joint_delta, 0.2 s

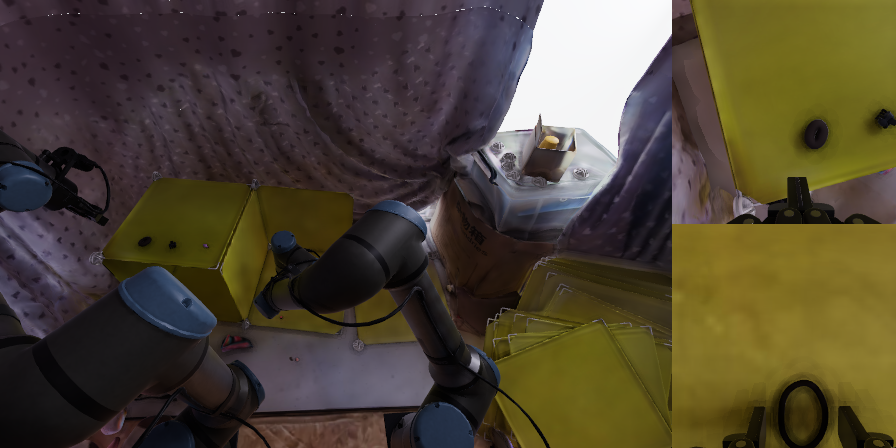R joints -44 -130 -105 -35 91 49, 508 74 34, 0 0 -100, -5 -100 0, 51. L joints -43 -89 -88 -89 78 71, 486 504 498, 23 -10 -97, -42 -91 0, 0. Camera -75 -62 1094, 65 -3 -76, -6 -100 -1

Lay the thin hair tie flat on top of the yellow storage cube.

R500497500504500500501
